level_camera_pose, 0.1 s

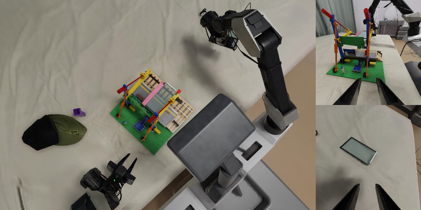R 314 961 491, 37 92 15, 84 -26 -47, 28. L -107 927 -25, 46 53 71, 84 0 -54, 29. Camera 1060, 0 98 21, 100 0 0
R579740373537592515584474453028 L473732244546553571584500446029

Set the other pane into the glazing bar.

R583743376541590515576476439027 L473732244546553571584500446028
